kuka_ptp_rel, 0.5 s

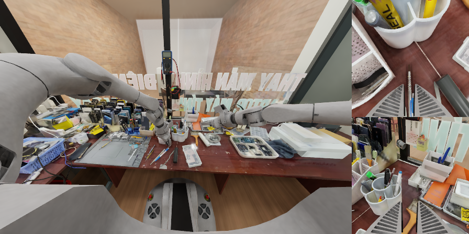R joints 21 -79 -128 -119 87 -14 -9, 382 -183 207, 69 42 -58, 52 -85 0, 26. L joints -20 22 138 -81 -123 36 7, 330 85 37, 22 -17 -96, -62 -79 0, 15. Base. Camera -235 25 618, 86 0 -50, 0 -100 0

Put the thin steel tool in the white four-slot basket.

R: GRIP(26.5)
L: PTP_REL {A1 2.37, A2 -1.54, A3 -0.03, A4 2.92, A5 0.56, A6 -0.14, A7 -0.94}
L: GRIP(14.8)
